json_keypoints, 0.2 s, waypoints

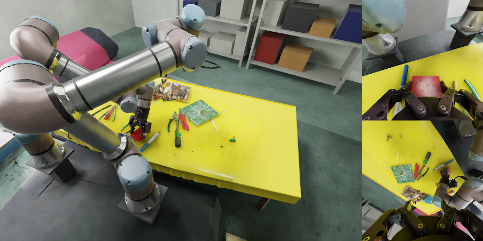R 421 -254 385, 32 38 -87, -76 65 0, 87. L 277 -81 24, -56 2 -83, 22 97 -12, 83. Camera -277 -577 823, 67 28 -69, 38 -92 0
{"right": {"points": [382.2, -299.0, 489.4, 461.7, -288.9, 385.1, 380.5, -218.6, 385.4]}, "left": {"points": [344.8, -83.8, 122.7, 288.6, -31.1, 17.3, 266.1, -130.9, 29.7]}}

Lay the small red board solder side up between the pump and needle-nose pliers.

{"right": {"points": [382.6, -298.4, 489.1, 461.8, -289.2, 384.5, 381.0, -218.2, 384.9]}, "left": {"points": [334.6, -79.2, 121.6, 272.8, -35.0, 23.5, 260.7, -96.8, 23.5]}}
